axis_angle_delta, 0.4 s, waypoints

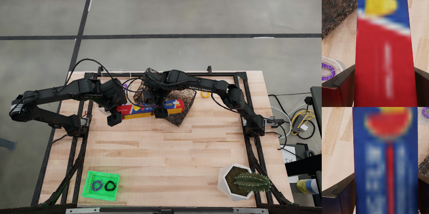R 76 67 160, -23 44 -87, 96 23 -14, 51. L 47 208 190, -4 -39 -92, -96 -23 14, 51. Camera -302 7 1032, 41 2 -91, 0 -100 -2

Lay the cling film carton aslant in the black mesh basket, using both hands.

right position: 3.6 -3.3 -3.3; rotation: 0.35 0.59 0.73 8.6; gripper: 3.8
left position: 2.1 -4.0 -2.4; rotation: 0.28 0.60 0.75 8.4; gripper: 3.8
